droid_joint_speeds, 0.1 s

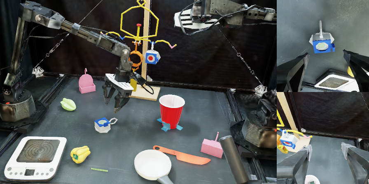R joints 9 -17 11 -63 96 83, 145 -182 385, 89 9 -45, 14 -99 8, 54. L joints 9 19 5 -8 78 -29, 27 92 91, -17 18 -97, -76 -65 1, 62. Camera -808 -98 618, 88 9 -47, 12 -99 4

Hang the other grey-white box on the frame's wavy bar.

[0.00, 0.00, 0.00, 0.00, 0.00, 0.00, 0.15, -0.02, 0.01, 0.09, 0.03, -0.10, -0.05, 0.00]
